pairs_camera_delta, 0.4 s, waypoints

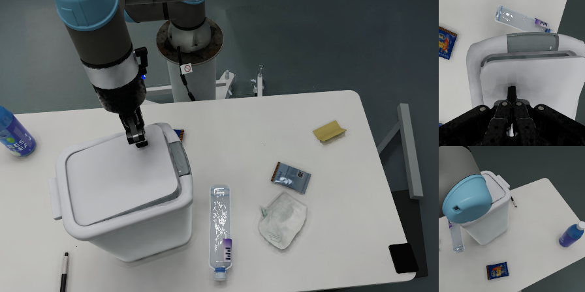R -146 -9 695, 7 61 79, 30 74 -60, 0. Camera 979, 1 -46 -89

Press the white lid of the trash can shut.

position x=+3 y=+2 z=+5 rotation rx=+0.0 ry=-0.5 rz=+0.3
